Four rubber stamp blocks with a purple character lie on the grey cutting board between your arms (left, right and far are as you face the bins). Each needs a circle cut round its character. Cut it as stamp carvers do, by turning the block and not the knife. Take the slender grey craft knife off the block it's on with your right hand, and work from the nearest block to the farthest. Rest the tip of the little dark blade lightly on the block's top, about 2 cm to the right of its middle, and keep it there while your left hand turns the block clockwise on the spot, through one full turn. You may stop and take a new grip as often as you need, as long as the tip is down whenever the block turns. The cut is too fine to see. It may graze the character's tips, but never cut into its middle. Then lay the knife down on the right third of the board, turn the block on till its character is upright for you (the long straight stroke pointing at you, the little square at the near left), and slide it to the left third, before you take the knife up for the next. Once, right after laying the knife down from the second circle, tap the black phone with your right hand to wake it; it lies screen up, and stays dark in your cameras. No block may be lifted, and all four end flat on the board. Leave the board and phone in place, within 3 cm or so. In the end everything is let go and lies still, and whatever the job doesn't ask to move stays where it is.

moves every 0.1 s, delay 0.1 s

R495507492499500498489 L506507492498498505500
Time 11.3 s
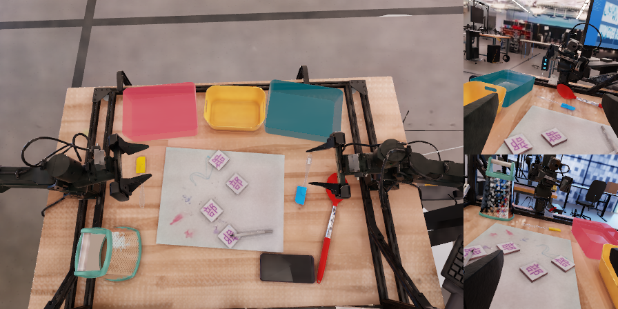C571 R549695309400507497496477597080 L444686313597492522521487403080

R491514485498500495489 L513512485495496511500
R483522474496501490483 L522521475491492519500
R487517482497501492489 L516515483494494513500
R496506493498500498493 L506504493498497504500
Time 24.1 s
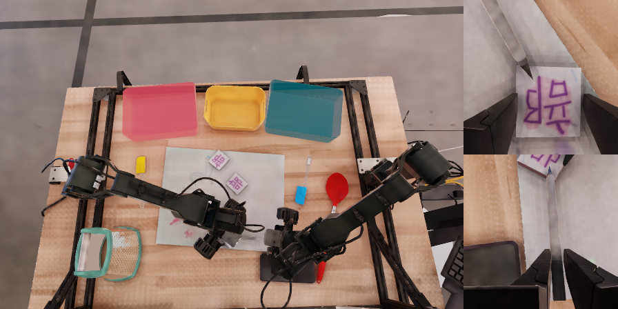C571 R524728263454588508516499599008 L494739267529592474432501427049

L500500500500505500500
hold
hold
hold
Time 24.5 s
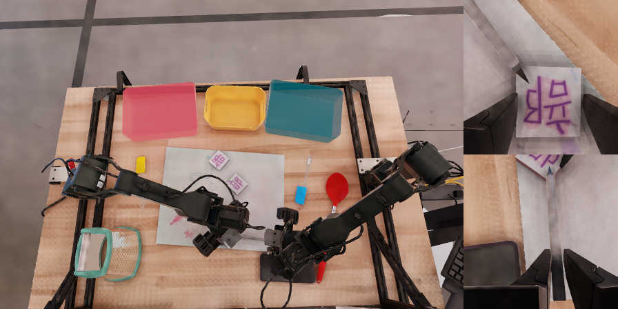C571 R524728263454588508516499599008 L494739267527592473428501431049

hold
L501500500500500500522
L500500499500501500522
L500496500500488500515
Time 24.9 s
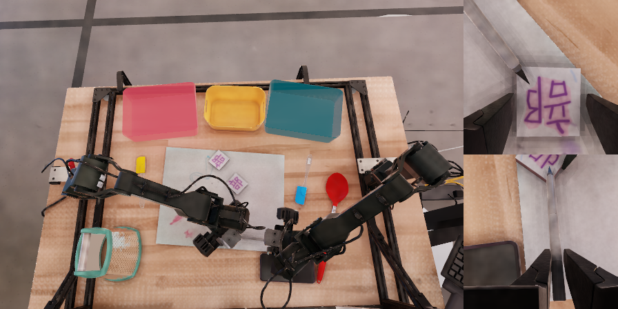C571 R524728263454588508516499599008 L494739267528592472428501431067

L500492501499476500500
L500493500499460500500
L500495501498450500500
L499498500498445501500
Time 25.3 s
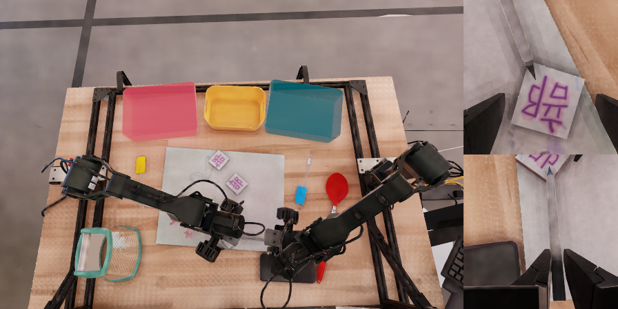C571 R524728263454588508516499599008 L494737267537592489469501405069

L500499501498445500500
R500501500499500499493 L501502501499445500500
L500505501499445500500
L500506500499455500500
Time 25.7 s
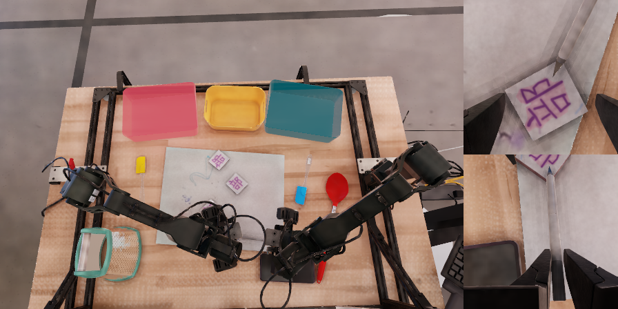C571 R524729263455589507516500599008 L495737267534592517544500410069

L501507500499465500500
L500505500499483500492
L500502500500495500492
L500501499500501500477
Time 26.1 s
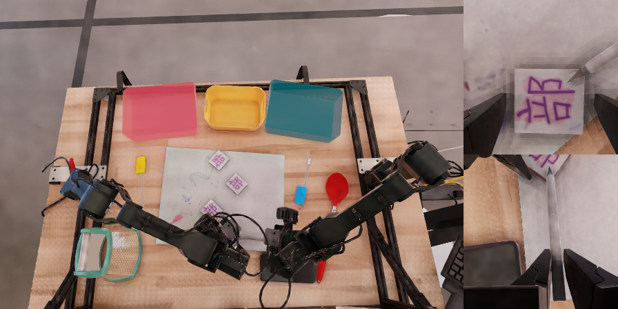C571 R524729263455589507516500599008 L495739268528592527569500428063

L501500500500500500481
L500500500500500500489
L500500499500500500493
L499500500500500500493
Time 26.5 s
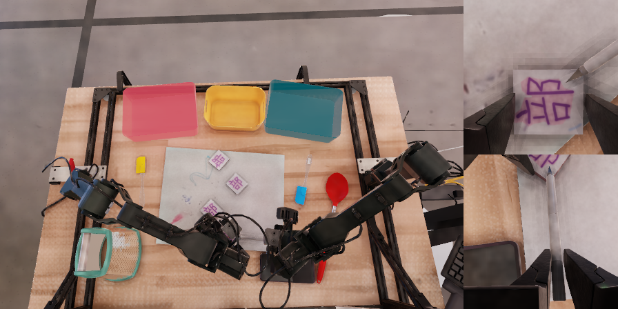C571 R524729263455589507516500599008 L495739268528592527569500427052

L500500500500500500493
L500501500501512500490
L500499500501524500490
R501501500 L500499500501540500490
L500500499501550500490
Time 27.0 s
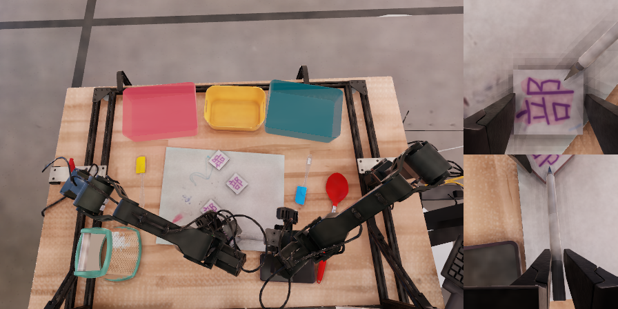C571 R524729263455589507516500599008 L495739268534592518545501411052

L501499499501555499490
R500500500500500499493 L500500499502555499490
L500499499502555499490
L500499499502555500490
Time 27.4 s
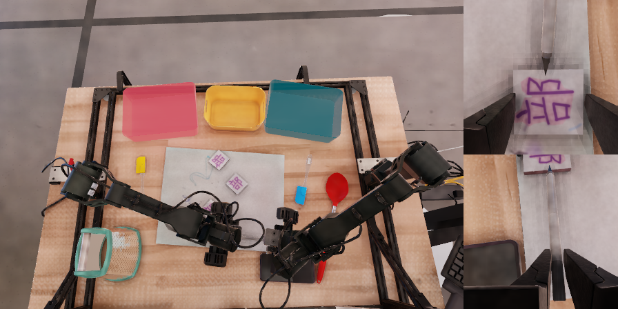C571 R524729263455589507516500599008 L495739267537592489470501405052

R500501500 L500499499501545500490
L500498500500535500490
L500499499500517500519
L500499499500506500519
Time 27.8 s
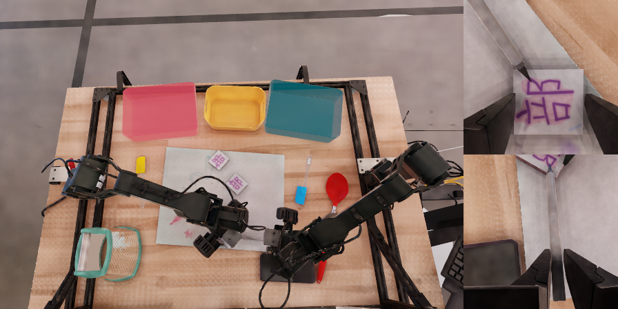C571 R524729263456589507516500599008 L494739267527592472427501432055

L500495499500488500514
L500491501500476500500
L500493501499459500500
L500495501498450500500
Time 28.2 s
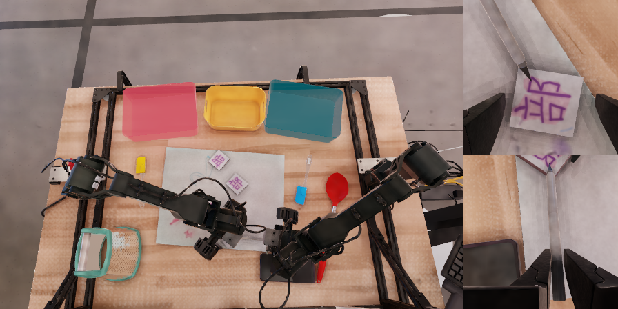C571 R524729263456589507516500599008 L494737267533592481451500413069

L500498501498445500500
L500498501499445499500
L500502501499445500500
L500504500498445500500
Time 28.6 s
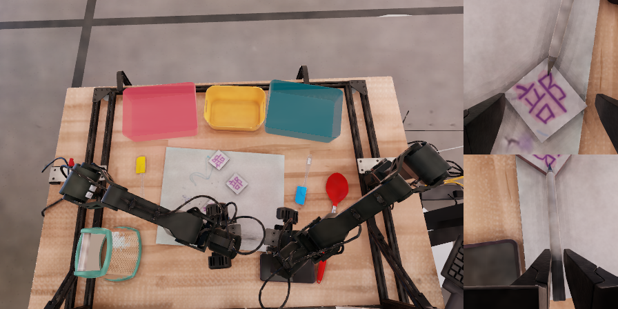C571 R524729263456589507516500599008 L495737267537592510526500403069

L500507501499455500500
L500508501499465500500
L500505501500483500492
L500501500500495500492
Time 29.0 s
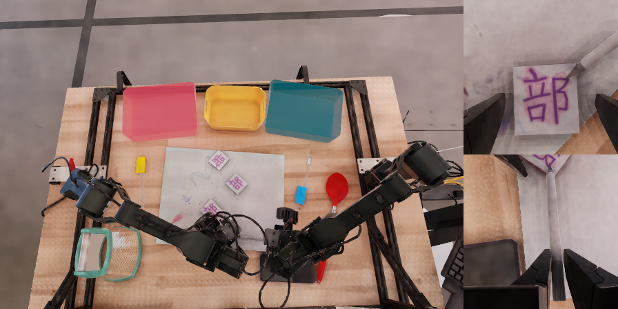C571 R524729263456589507516500599008 L494740268527593526570500429067

L501499500500500500478
L501499500500500500482
L500500500500500500489
hold
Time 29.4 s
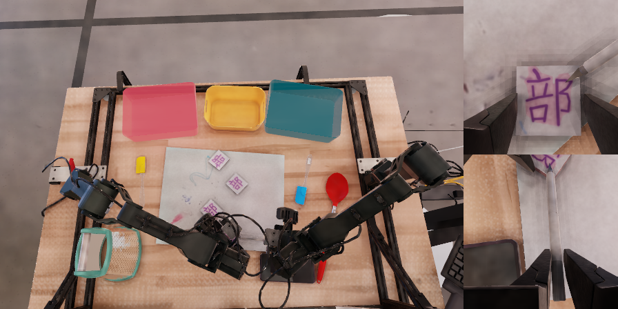C571 R524729263456589507516500599008 L495739267528592526569500428049

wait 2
R501501500 L500500500501510500506
R501501499500500499493 L500499500501521500500
L500500500501535500500
L500500500501544500500
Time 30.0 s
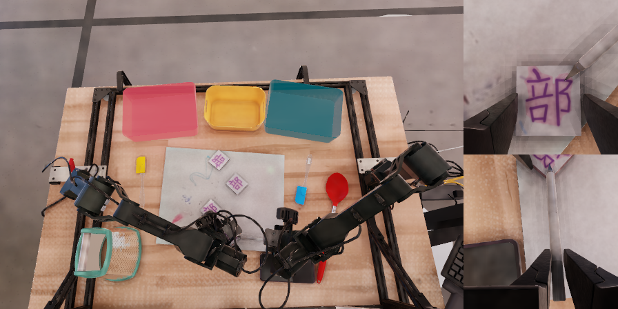C571 R524729263456590507516500599008 L495739268533592519548501413049

L500500499501548500500
R501501501 L500499499501548499500
L500500499501548499500
R501501500500500499493 L500499499502548499500
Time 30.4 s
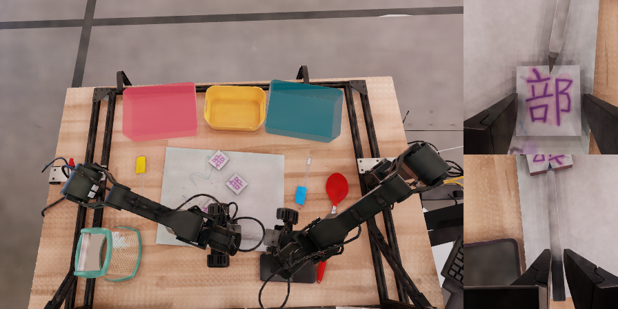C571 R524729263456590507516500599008 L495739267538592494483501401049

L500499499502547500500
L500499499501547500500
L500498498500539500500
R500501500 L500499499500531499500
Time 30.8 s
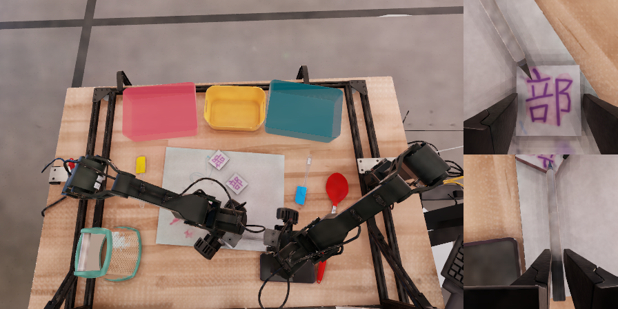C571 R524730263457590508516499599008 L494739267527592472428501431049

L500499499500516499500
L501499499500505500500
hold
hold
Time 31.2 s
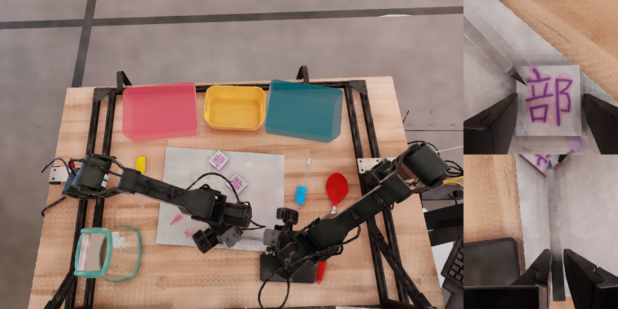C571 R524730263457590508516499599008 L494739267523592469419500441049

hold
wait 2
R503496500
R505492499
R507491502499493502493
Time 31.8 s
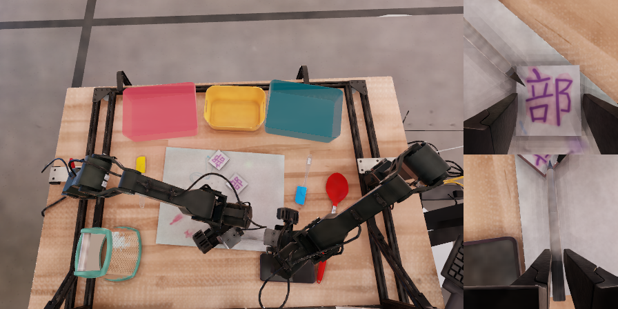C571 R525729263457590508516499599008 L494739267523592469419501441049

R507492506498487504493
R503500513498478508493
R500507518498471511493
R499510520498468513493
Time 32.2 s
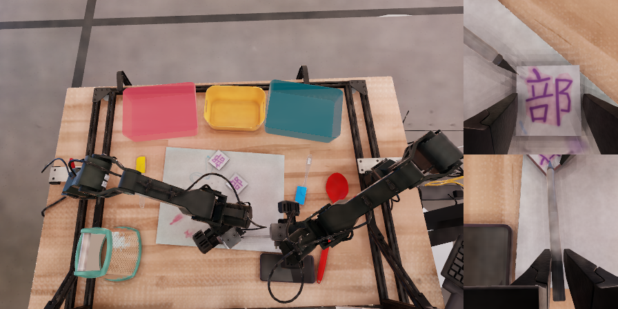C571 R527728268449586492489503599008 L494739267523592469419501441049

R500510519498468513493
R500511520498468513493
R500510519497468513493
R500511516498471511493 L500500500500500500522
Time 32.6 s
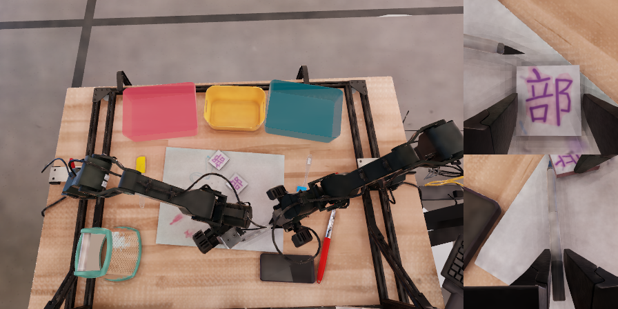C571 R526733276445575464447502584008 L494739267523592469419501441049

R501514514498476509493 L500500501500500500522
R500515507499486505493 L500496500501487501515
R500515502500494503493 L500492501502475502500
R500511499 L500493501502459504500
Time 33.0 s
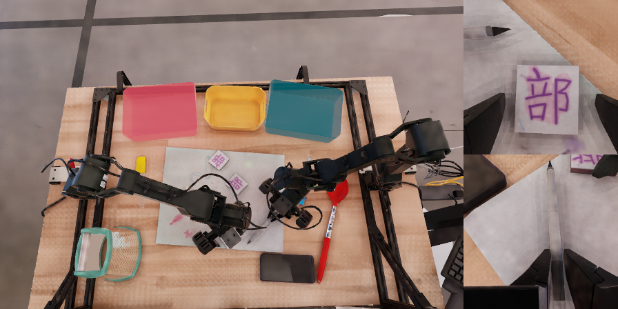C571 R526738279449570450429499571008 L494737267526593475430500429069

R500507500 L500496501502449505500
R500503500 L500498501501444506500
L500499501500444506500
L500500501498445507500
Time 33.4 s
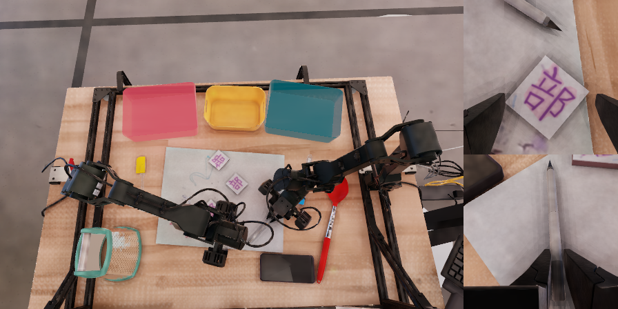C571 R526740279448569450429499571008 L494736267528596498495500400069

L500500500497445507500
L500500501496445506500
L500500500496445506500
L500500500494445505500
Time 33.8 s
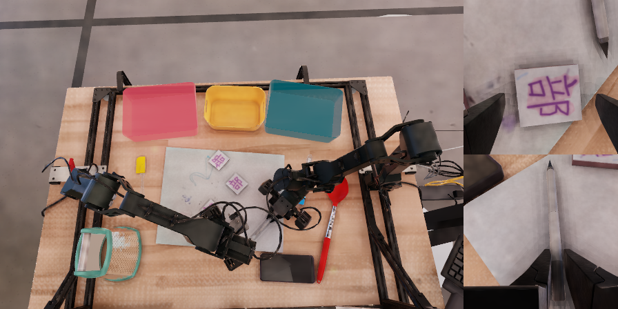C571 R526740279448569450429498571008 L495737267515598512566499425069

L500500500493445505500
L500500500492445503500
L500501499492445502500
L499503500492445501500
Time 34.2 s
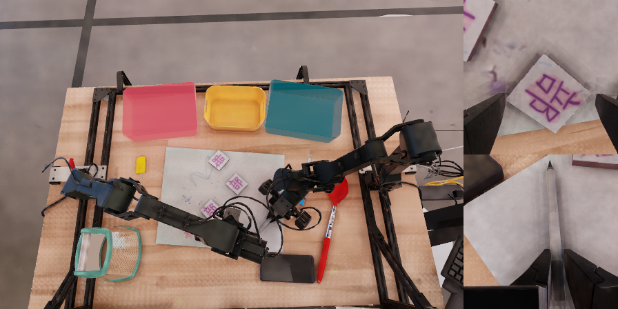C571 R526740279448569450429498571008 L494737268500600509600500493069

L501505500491445499500
L500508500493454498500
L500508499495465498500
L501504500497482499492
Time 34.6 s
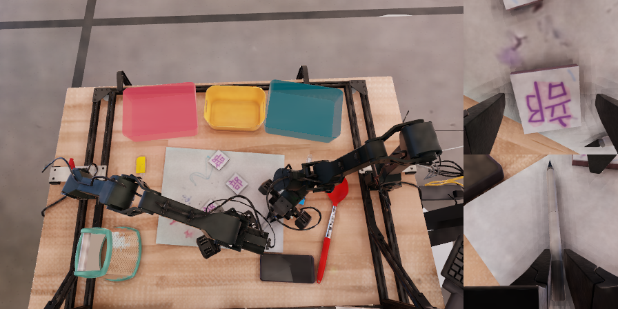C571 R526740279448569450429498571008 L494740268499600501584500555069

L501501500499494500492
L500500501500500500494
hold
hold
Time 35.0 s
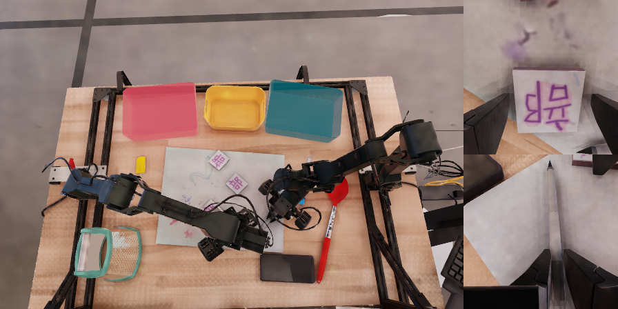C571 R526740279448569450429498571008 L494740268499600500581501559062

hold
hold
L500500500500500500483
L500500499500500500483
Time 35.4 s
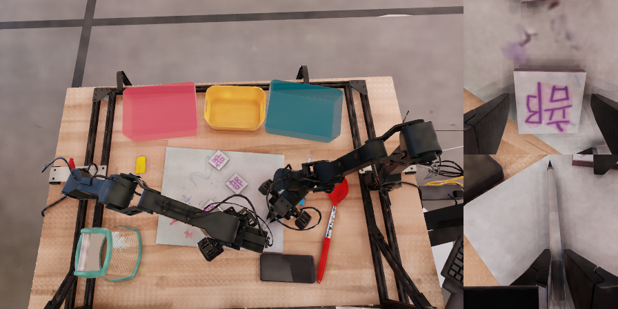C571 R526740279448569450429498571008 L494740268499600500581501559056

L500500500500500500489
L500500500500500500495
hold
hold
L500500500500500500506
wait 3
R500500500500500499514
R500499500500500500511
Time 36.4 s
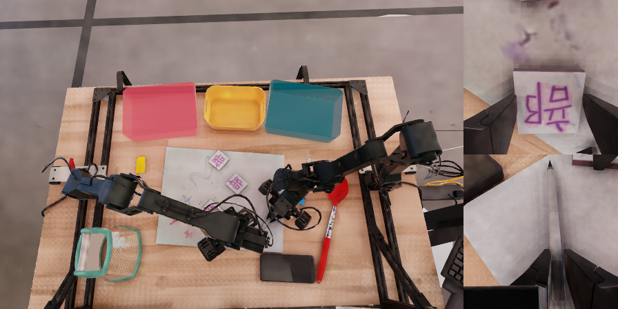C571 R526740279449570450429499571009 L495740268499600500581501559049

R500500500500500500508
hold
hold
hold
